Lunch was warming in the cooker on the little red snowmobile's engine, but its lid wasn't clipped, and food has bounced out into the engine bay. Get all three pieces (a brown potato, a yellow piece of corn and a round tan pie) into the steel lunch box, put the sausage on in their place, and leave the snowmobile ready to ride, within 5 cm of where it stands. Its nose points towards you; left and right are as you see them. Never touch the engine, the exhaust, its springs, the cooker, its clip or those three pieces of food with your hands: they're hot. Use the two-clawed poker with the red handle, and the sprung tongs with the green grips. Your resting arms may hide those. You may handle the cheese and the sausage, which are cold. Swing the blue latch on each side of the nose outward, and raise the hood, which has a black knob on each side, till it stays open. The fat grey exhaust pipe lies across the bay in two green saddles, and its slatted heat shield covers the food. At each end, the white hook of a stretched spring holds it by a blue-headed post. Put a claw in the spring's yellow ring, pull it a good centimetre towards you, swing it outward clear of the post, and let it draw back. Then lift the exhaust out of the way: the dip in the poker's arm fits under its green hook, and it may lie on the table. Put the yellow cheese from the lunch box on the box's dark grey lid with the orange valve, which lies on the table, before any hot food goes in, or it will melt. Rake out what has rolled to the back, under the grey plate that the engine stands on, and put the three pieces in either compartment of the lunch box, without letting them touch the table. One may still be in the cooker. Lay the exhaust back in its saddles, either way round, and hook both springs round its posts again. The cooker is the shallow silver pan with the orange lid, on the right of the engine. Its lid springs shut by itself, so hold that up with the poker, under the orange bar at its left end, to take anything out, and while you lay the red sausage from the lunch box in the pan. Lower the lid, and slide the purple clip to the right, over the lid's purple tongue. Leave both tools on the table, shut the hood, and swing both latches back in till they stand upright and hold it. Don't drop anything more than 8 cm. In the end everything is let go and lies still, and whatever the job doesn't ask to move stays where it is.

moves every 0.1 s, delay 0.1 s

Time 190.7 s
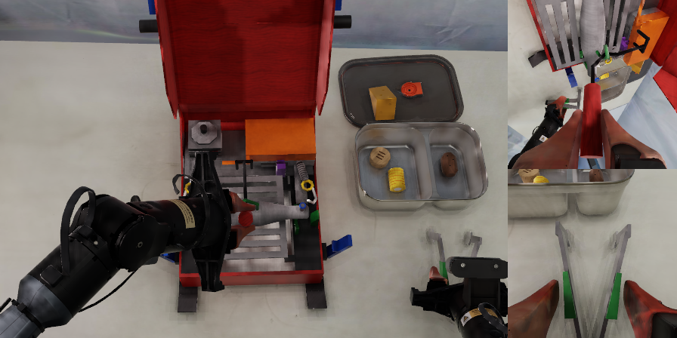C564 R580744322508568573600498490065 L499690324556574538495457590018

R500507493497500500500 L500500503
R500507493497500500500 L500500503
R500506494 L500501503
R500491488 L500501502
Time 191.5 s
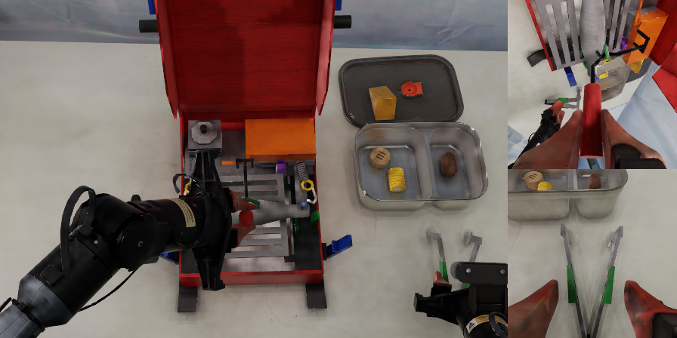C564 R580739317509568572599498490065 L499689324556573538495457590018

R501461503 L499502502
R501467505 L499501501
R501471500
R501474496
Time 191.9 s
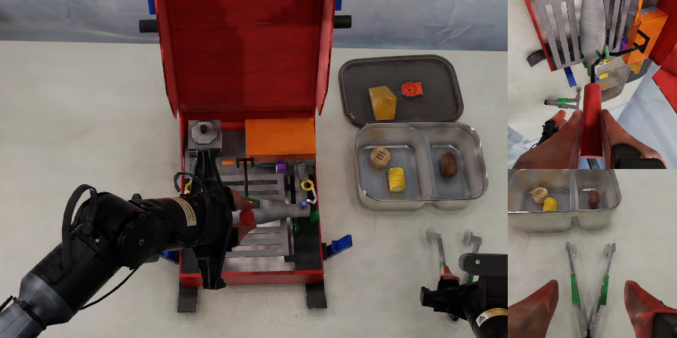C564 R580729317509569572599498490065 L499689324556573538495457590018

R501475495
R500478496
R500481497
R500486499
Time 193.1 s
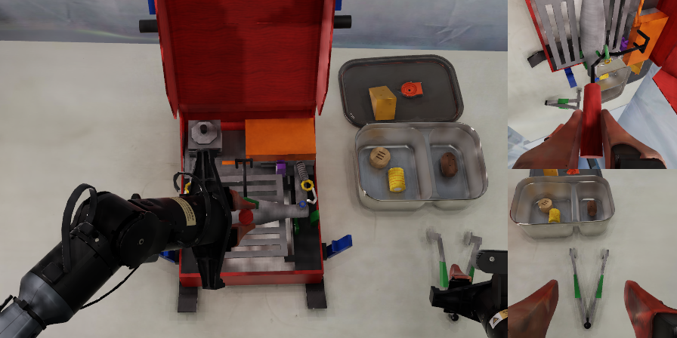C564 R580718314509570571599498489065 L499690324556574538495457590018

R499497501
R499497501
R499497501
R499497501
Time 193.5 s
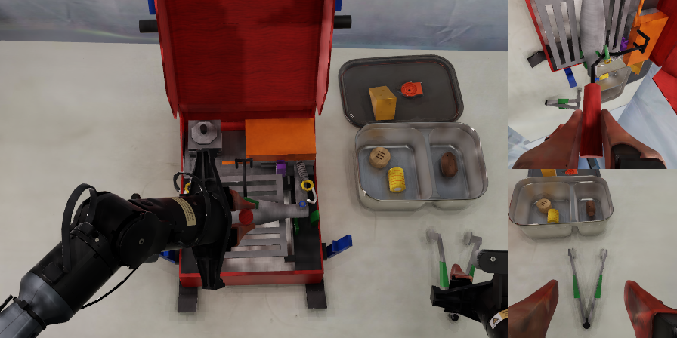C564 R580718314510570571599498489065 L499690324556574538495457590018

R499497501
R499497501
R499497501
R499497501
R498497501
R498497501
R499497501
R499497501
R499497501
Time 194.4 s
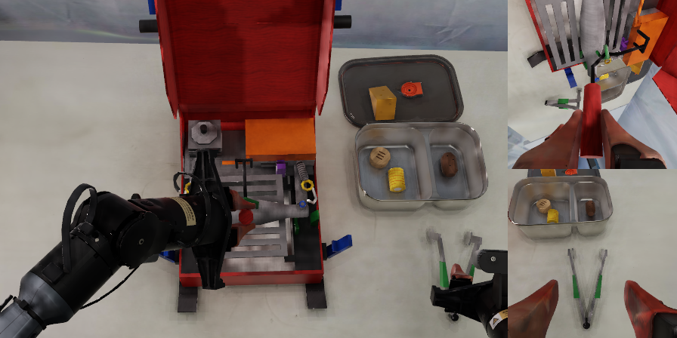C564 R580718314510570571599498488065 L499690324556574538495457590018

R495488513502502506494 L499506502500501500490
R492479524503506511494 L497511503500502501490
R491473530503508513492 L496514504500503502490
R491473533502509515495 L498511502
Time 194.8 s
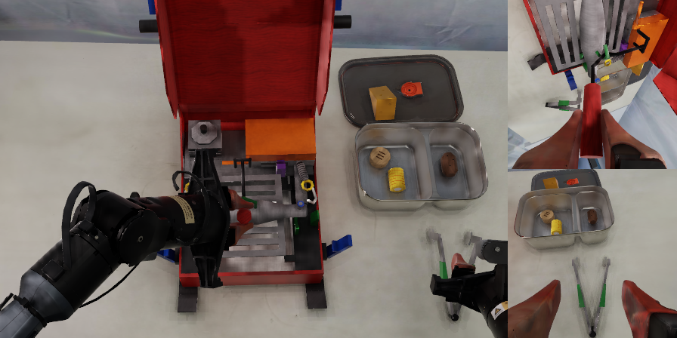C564 R579713320508567574599506484059 L498692325555575537498458591018

R489474533501509516500 L500506501
R489477531501508515500 L501503501
R487478531500509517500 L501507501
R486477533500509517500 L501512501
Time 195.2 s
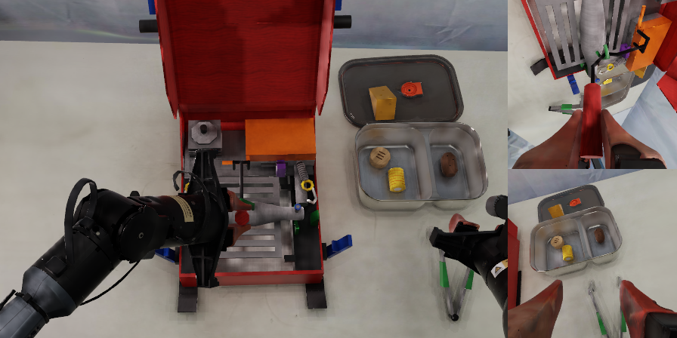C564 R577706329505567574595519476057 L498693325555576536499458591018

R486478531500508516500 L501514501
R485478532501508517500 L501514502
R484478533500508518500 L501514503
R485480530500507516500 L501512503
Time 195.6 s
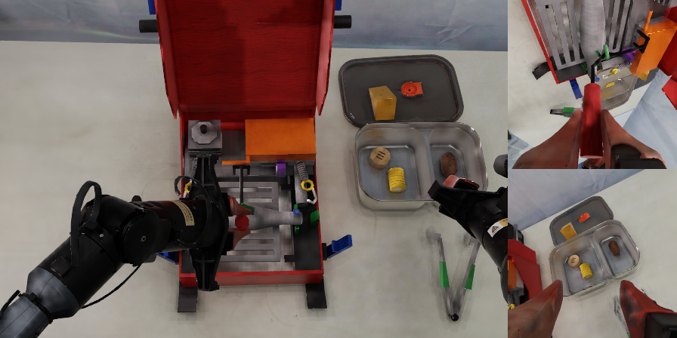C564 R574699340501566575588535468057 L498697325555576535499458591018

R484480530500507517500 L501512503
R482480532500507518500 L501512503
R483482529500506516500 L500511502
R481481530499506517500 L500509501
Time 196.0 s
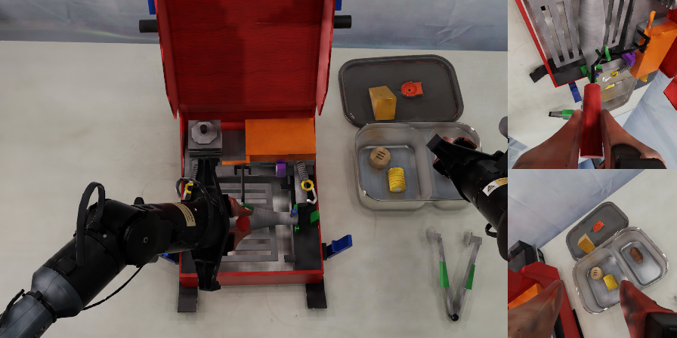C564 R570693351496565576577550461057 L498700326555575536499457590018

R480481531499507518500 L500506500
R482483528499506516500 L500505500
R480483528499506517500 L500505500
R478483530498506518500 L500505499
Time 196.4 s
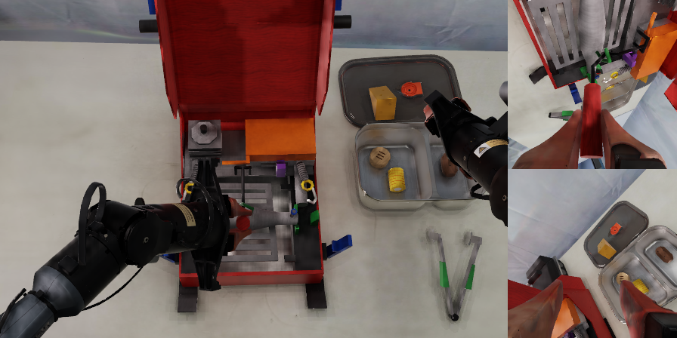C564 R566688361491564577564563456057 L498701326556575536499457590018

R480485526498505516500 L500505499
R478484527498504517500 L500509499
R476484529498505519500 L500512499
R478486524498504516500 L500513499
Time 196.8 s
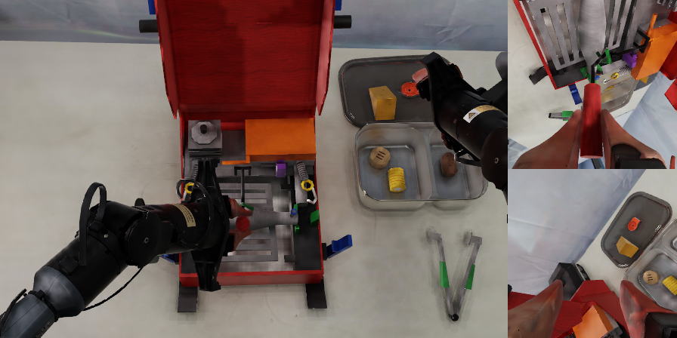C564 R561683371485562577549572451057 L498701326556575536499457590018

R476486524498504518500 L502514498
R473485526497504519500 L504515497
R477487522498503516500 L504513496500501500490
R474488522497503518500 L503509496
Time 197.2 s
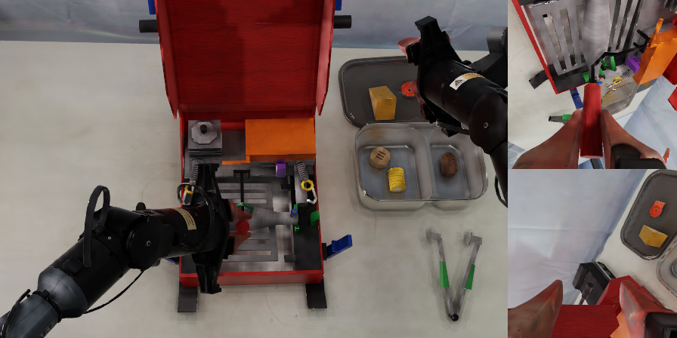C564 R555679380479559577532579448057 L498704327555575537498457590018

R471487524496503520500 L502506497
R476489519497502516500 L502506497
R477490516497501515500 L492504496
R476490516497501515500 L482502495
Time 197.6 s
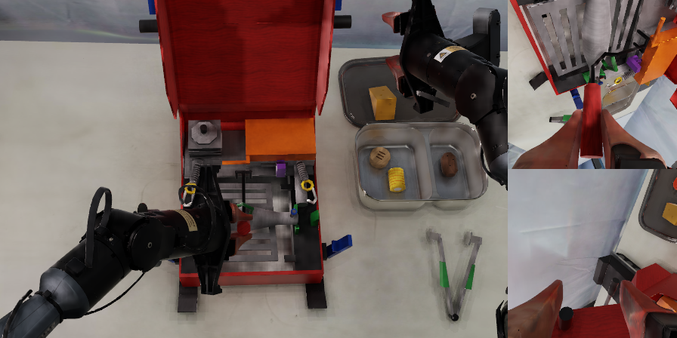C564 R548676388472557577515582445057 L498705326556575537499456590018

R477491514497501514500 L476503494
R481492511497500512500 L474503492
R487494505498500507500 L484503492
R490495501499499504500 L492504491
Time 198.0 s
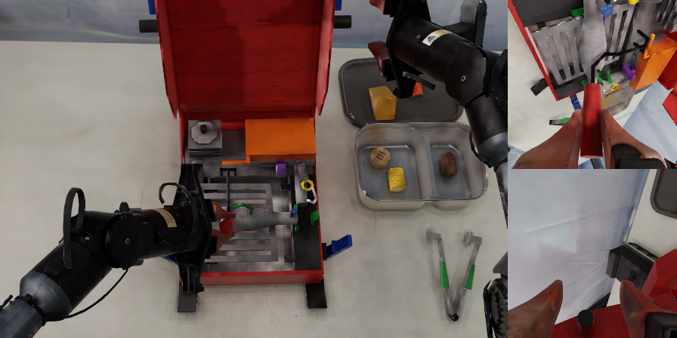C564 R543675394466554577503582443057 L492705327556574538499455589018

R496495499 L497495493498500499490
R499495499500499500500 L498489495
R501495499 L499484496499499499490
R501496499501500499500 L499486497
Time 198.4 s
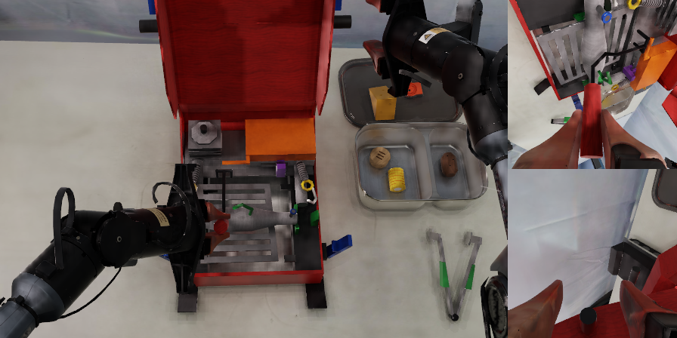C564 R542675394465554576502582442057 L491703327556574537499457590018

R501496499 L499487497
R501496499 L499488497
R500496499 L499488496
R500496499 L499488496
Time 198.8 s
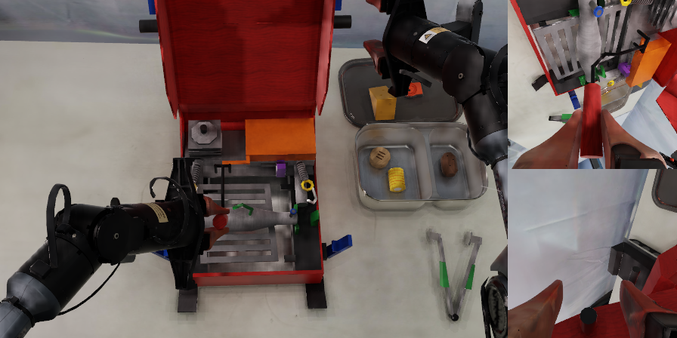C564 R542675394465554576502582443057 L490700327556574537498456590018

R500496499 L499488496
R500496499 L499491497
R500496499 L499494497
R500496499 L501498497
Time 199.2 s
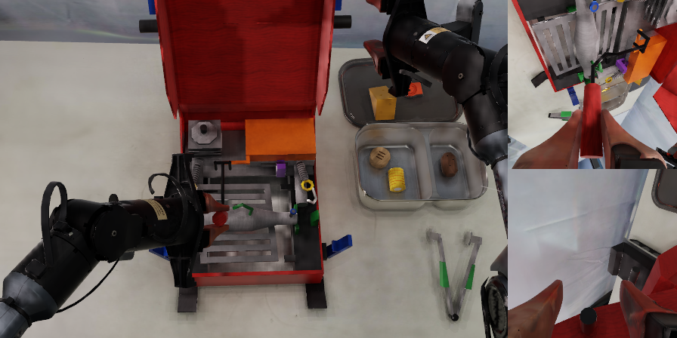C564 R542675394466554576502582443057 L490697327556574537498456590018

R500496499 L502500497499499498490
R500496499 L502500497
R500497500 L502500497
R499498500 L502500497
L502500497
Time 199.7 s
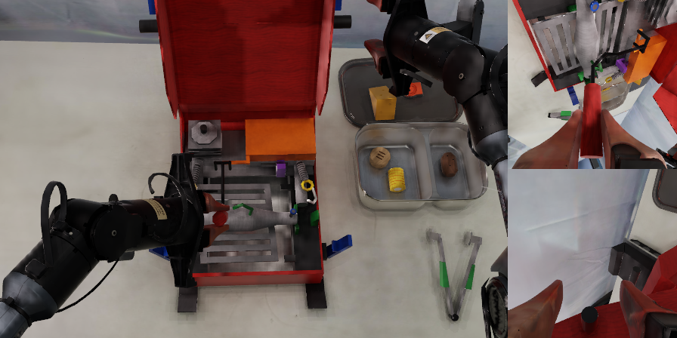C564 R543674394466554577502582443057 L491697327556574537497457590018

L502500497
L501500497
L501499498
L501499498
L501499498
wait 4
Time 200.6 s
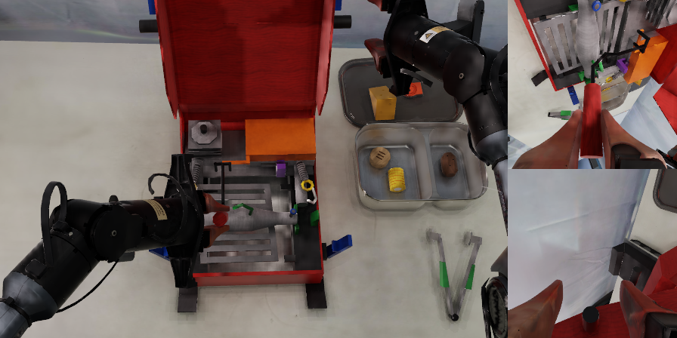C564 R543674394466554577502582443057 L491697327556574537497457590018

hold
hold
hold
hold
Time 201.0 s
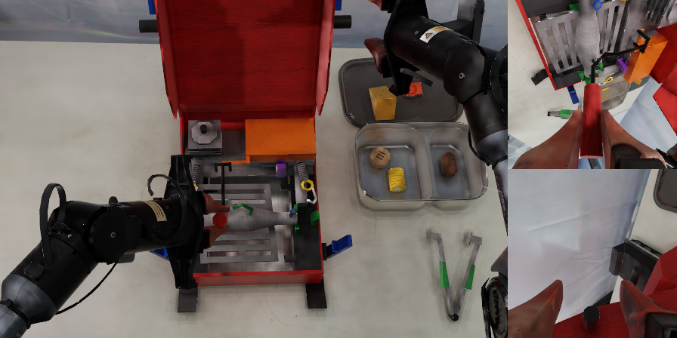C564 R543674394466554577502582443057 L491697326556574537496457590018

hold
L494503495499502501490
L489506490499503501490
L490512493499503501490
L493518498
L497514501
